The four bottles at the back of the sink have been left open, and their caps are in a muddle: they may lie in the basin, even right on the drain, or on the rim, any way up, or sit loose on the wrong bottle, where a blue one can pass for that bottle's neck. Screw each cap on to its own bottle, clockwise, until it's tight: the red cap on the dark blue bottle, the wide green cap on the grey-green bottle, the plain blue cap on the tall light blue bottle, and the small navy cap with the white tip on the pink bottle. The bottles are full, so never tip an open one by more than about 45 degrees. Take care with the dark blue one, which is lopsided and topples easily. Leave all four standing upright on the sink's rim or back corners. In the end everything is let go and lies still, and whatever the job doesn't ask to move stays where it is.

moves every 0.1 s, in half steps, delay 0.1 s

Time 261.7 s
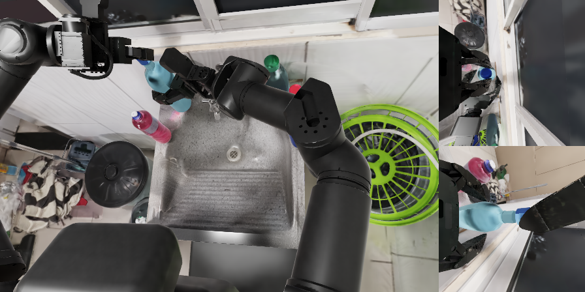C570 R408690365418540540543499590085e518627285 L414660364506589546599501485031e350607283

R498498499500500500486
R498498499500500500486
R498498499500500500486
hold
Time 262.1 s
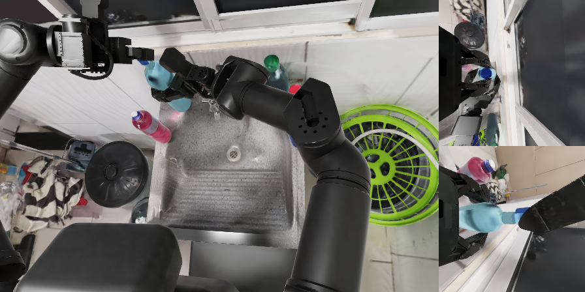C570 R408690365418541540543499590078e518627285 L414660364506589546599501485031e350607283

hold
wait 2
L499504502
L499508504
L498514506
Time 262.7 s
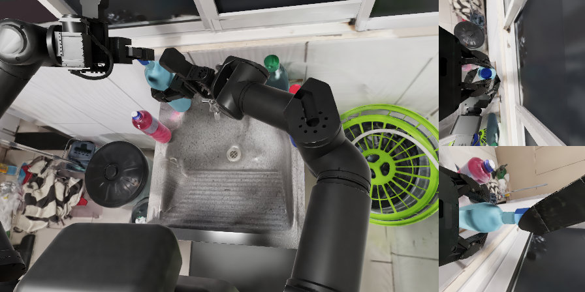C570 R408690365418541540543499590078e518627285 L414660364507588546599500485031e350607283

L499520502
L500524500
L501524498
L499526494
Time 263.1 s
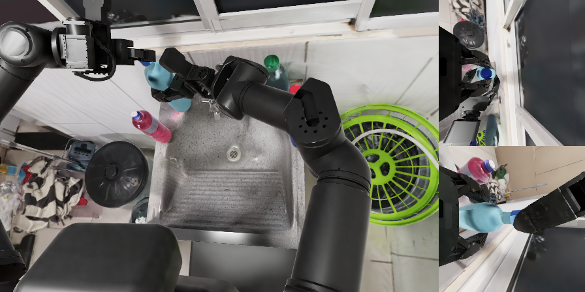C570 R408690365418541540543499590078e518627285 L414664365506588546599500485031e350608283

L499528492
L501522493500516500490
L503516492500534500490
L503512492497550500490
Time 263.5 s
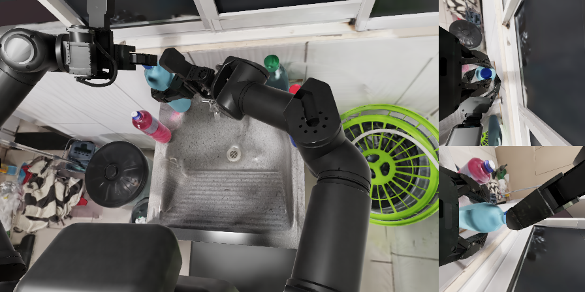C570 R408690365418541540543499590078e518627285 L414666365510588547597500477031e349609283

L502512491496562502490
L502510491496566502490
L500510490496564502490
L500510490498568503490
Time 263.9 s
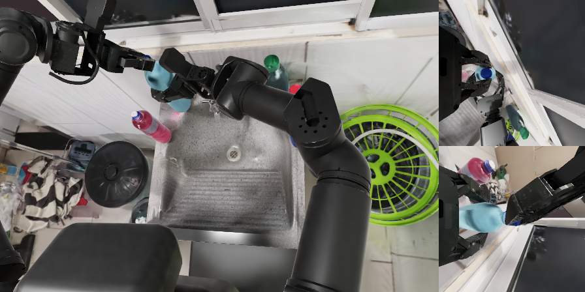C570 R408690365418541540543499590078e518627285 L415667364529588539580500440031e350606283

L499508489499576504490e489464491
L497506488499584504490e489466491
R497500498 L494506485498592506490e496474495
R495500496 L492504484499594507490e506484502
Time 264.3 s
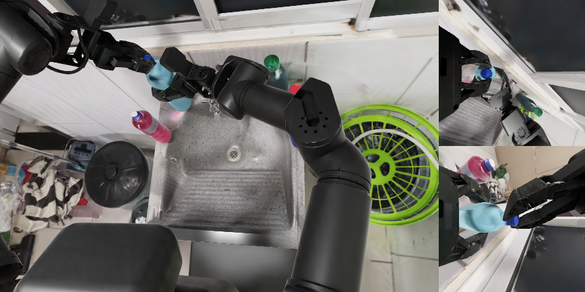C570 R408690366418541540544499590078e518627285 L417668364544587522546499411031e349602283

R494500495 L489504484499592507490
R495500496 L490504487501584506490
L495502496500568503490
R506502505 L499502502500552500490
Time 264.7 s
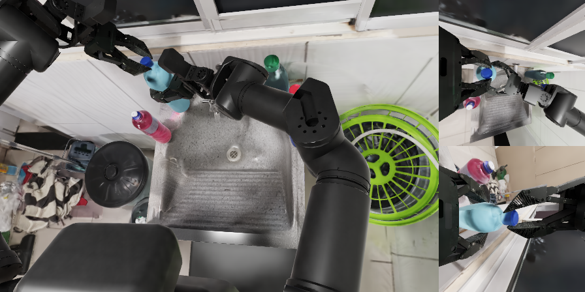C570 R407690365417540539543499590078e517627285 L415668361547588497492500400031e353601285

R506502505 L500502503500542500490
R505502504 L499502504500520500490
R505502504 L501502506
hold
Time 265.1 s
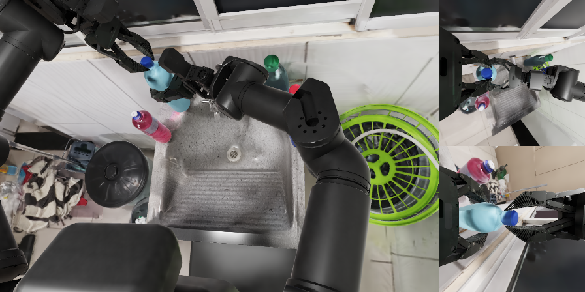C570 R407690365418541540543499590078e517627285 L415668361544588485468500405031e360604289

hold
L500502503500500500520
L502504501500500500520
L502504501500500500517
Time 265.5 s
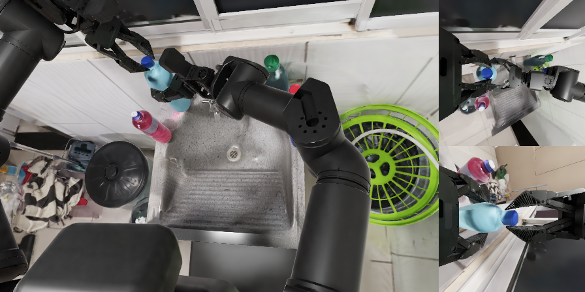C570 R408690365418541540543499590078e517627285 L415668361544588485468500405043e360604289

L504506498500500500508
L503504500500472500500
L500504503500444500500
L502496501500428500500
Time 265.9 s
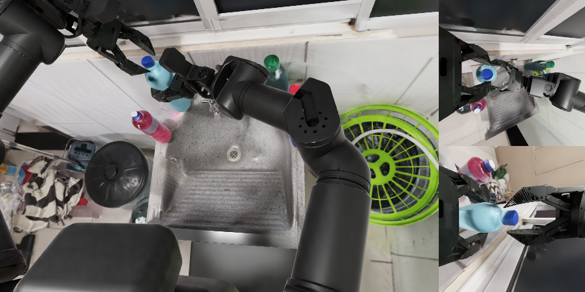C570 R408690365418541540543499590078e518627285 L416669363546588493484500401050e357603287

L504496495500450500500
L505492496500444500500
L502496501500452500500
L505494496500448500500
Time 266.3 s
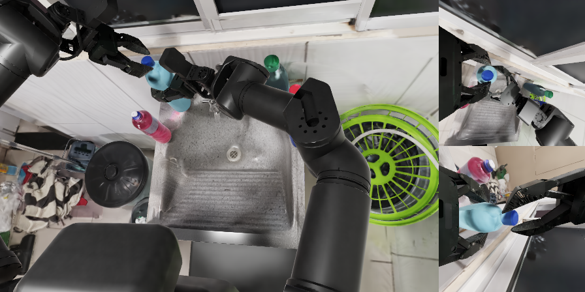C570 R408690365418541540543499590078e518627285 L415669364545588514529501404050e350601283

L500500500500454500500
L502500494498440499500e509548507
L499500502498422499500e520566513
L502502494497414498500e523568513
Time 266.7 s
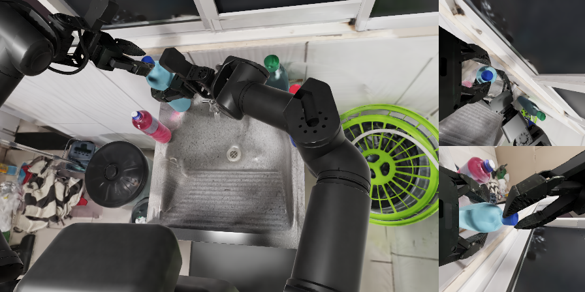C570 R408690365418541540543499590078e518627285 L415669365535588533566502425050e350605283

L496502492496412499500e512556504
L489502489494406501500e504554498
L484502488493426502478e501542496
L479506481490446503478e500530497
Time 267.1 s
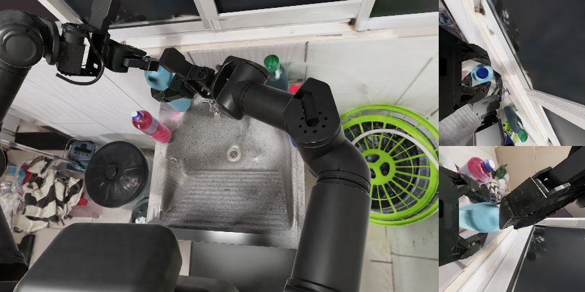C570 R408690365418541540543499590078e518627285 L417668367526586543585501448048e351611284

L481508482490466503482e500520497
L493508492494490501492
L500506497500516500500
L499508494500534500500
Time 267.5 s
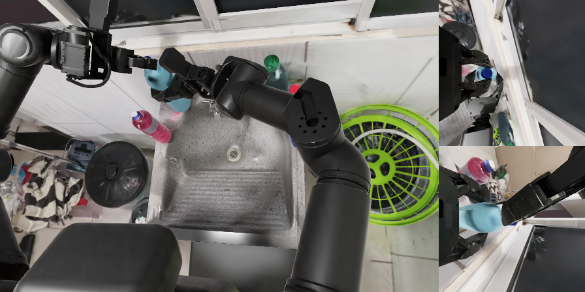C570 R407690365418541540543499590078e517627285 L414669364517588544593500463032e351614284

L501508493499550502500
L501508493499562502506
L501506493498570503500e483448492
L500506490498580503500e479436488
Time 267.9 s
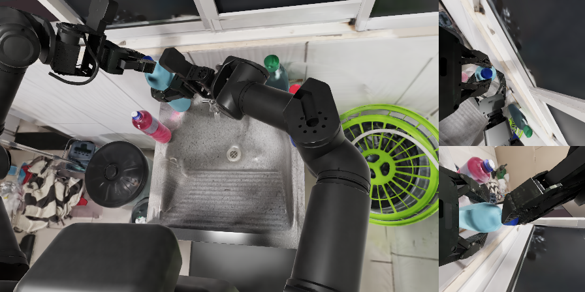C570 R408690366418541540543499590078e517627285 L415669364531587537577500436032e351612284

L497504488499592504500e481440488
R498500496 L492502484499602507500e487452490
R498500496 L486502479500608510500e497466498
R495500496 L480504474500608513500e512482507
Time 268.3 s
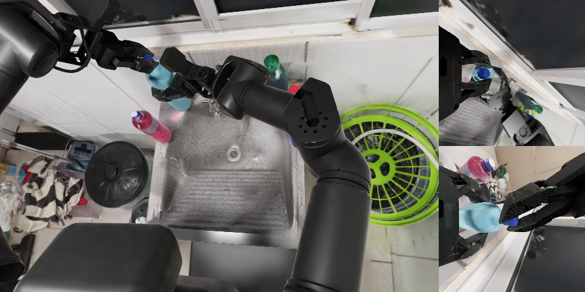C570 R408690366418541541544499590078e518627285 L418669365547586519539499408031e350605283

R495500496 L476504476500604513500
L477506484500590510500
R506502505 L484506498501562506500
R508502506 L490506503500542503500
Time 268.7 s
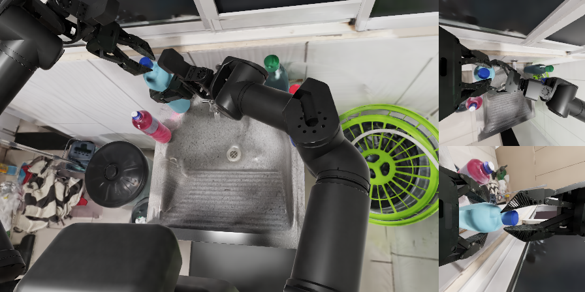C570 R407690365417540539542499591078e517627285 L416669361546588492482500402032e355604286

R506500505 L495506504500522500519
R505500504 L496504505500504500519
L499502502500500500515
L500500500500500500507
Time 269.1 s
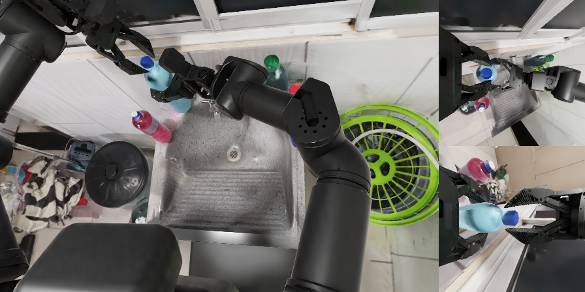C570 R407690365418540540543499590078e518627285 L415669361545588486469500405046e360606289

hold
hold
hold
R503502500500500500509
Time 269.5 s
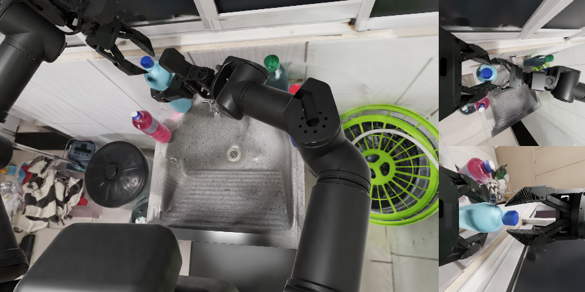C570 R407690365418540540543499590078e518627285 L415669361545588486469501405050e360606289

R504502498
R502502497500500500514
R498502496
R498504496500498500514
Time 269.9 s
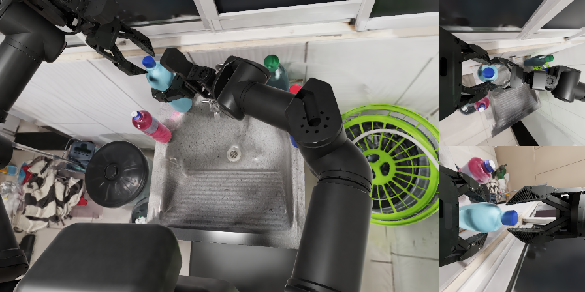C570 R408690365418540540544499590084e518627285 L415669361545588486469501405050e360606289

R498504496498498499508
R498506493
R496502495
R498502496
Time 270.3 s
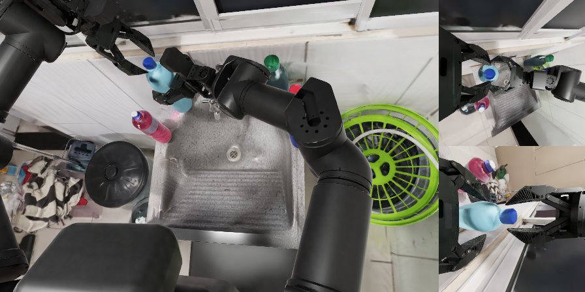C570 R408690365418541540543499590095e518627285 L415669361545588486469501405050e360606289

hold
R511494493 L499488502
R521486489 L496476502
R564466476 L484440501501498498500
R598452459 L476410499504494495500
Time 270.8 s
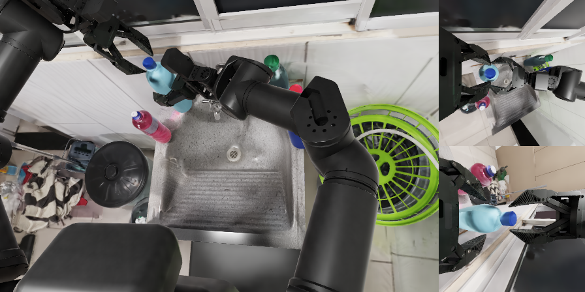C570 R411688362417541539542500591095e523625284 L414666361544588485468499405050e359605288

R595456465 L476404482504494495500
R572466475e577480469 L482414461501496496500
R535482487e539494482 L495434461500504500500
R513490500 L503448470501510506500
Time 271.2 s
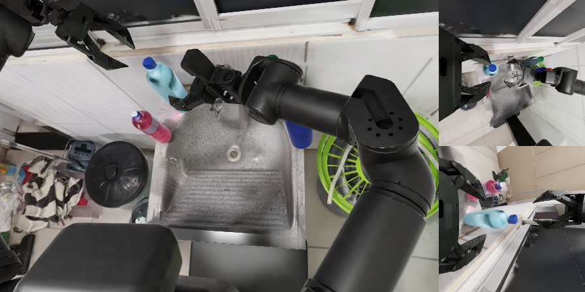C570 R426681356418541539542499591095e539620279 L410650356547587486472500404050e352598284

L507472485502506504500
L502490497
hold
hold
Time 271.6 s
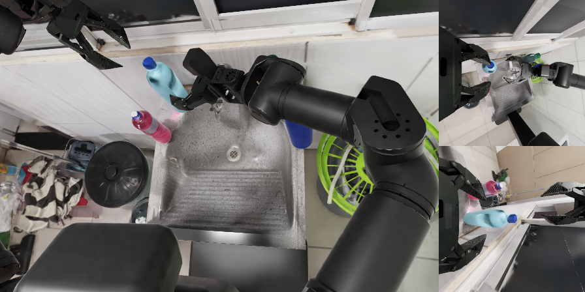C570 R426680355418541539543499590095e541619279 L411645353545588485468500405050e350595283

hold
hold
hold
hold
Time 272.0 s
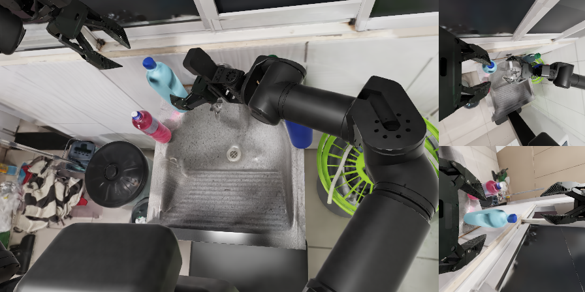C570 R426680355418541539543499590095e541619279 L410645353545588486468500405050e350595283

hold
hold
hold
hold
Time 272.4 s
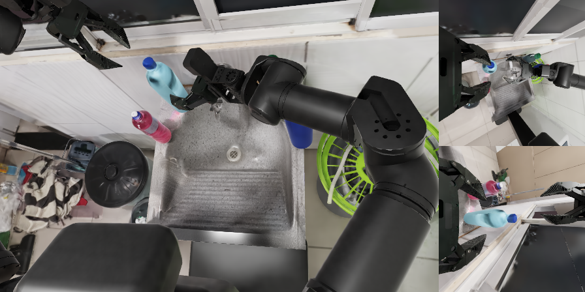C570 R427680356418541539543499590095e541619279 L410645353544588486469500405050e350595283

hold
hold
hold
hold
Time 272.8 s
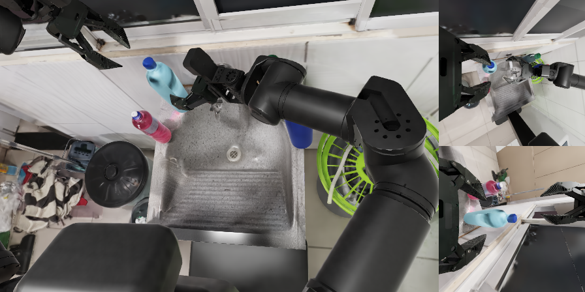C570 R427680356418541539543499590095e541619279 L410645353545588486469500405050e350595282

done
